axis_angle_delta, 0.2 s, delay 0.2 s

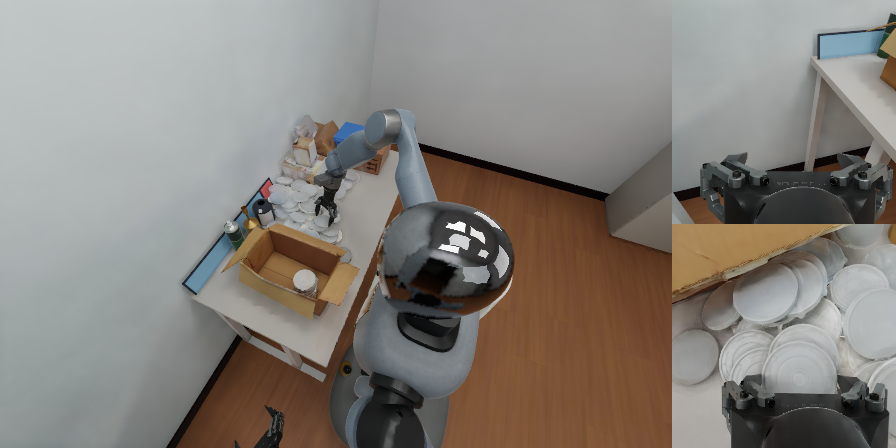R 441 -439 63, 8 36 -93, 91 -41 -8, 85. L 306 318 113, 78 -23 -57, -28 -96 1, 103. Camera 78 240 1071, 24 -55 -80, -92 -40 0

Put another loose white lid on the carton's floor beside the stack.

right position: 0.0 0.0 1.5; rotation: -0.44 0.77 0.47 0.1; gripper: 6.1
